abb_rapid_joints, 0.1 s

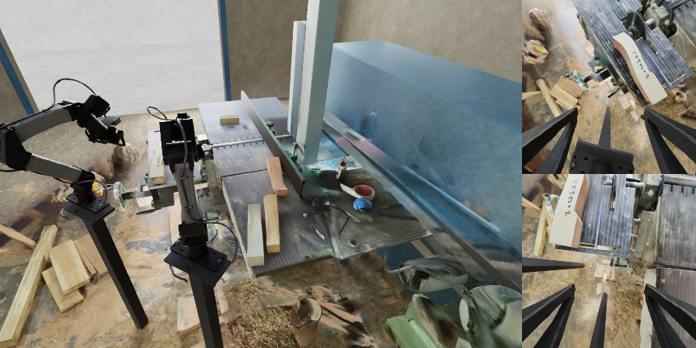R joints 40 96 72 -37 -6 -10, 303 -7 154, 30 39 -87, 79 -61 0, 89. L joints 0 48 50 -61 -6 -11, 210 311 207, 51 11 -86, 23 -97 1, 85. Camera -468 -782 832, 72 38 -58, 47 -88 0
T_ROB_R: MoveAbsJ [40.4,96.4,72.1,-36.6,-5.7,-10.1], vmax, fine, tool0;
T_ROB_R: g_MoveTo 89.3;
T_ROB_L: MoveAbsJ [0.2,48.5,50.3,-61.3,-6.5,-11.3], vmax, fine, tool0;
T_ROB_L: g_MoveTo 85.1;

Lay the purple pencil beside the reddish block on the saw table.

T_ROB_R: MoveAbsJ [40.3,95.8,72.1,-35.6,-6.4,-11.0], vmax, fine, tool0;
T_ROB_R: g_MoveTo 89.6;
T_ROB_L: g_MoveTo 85.8;
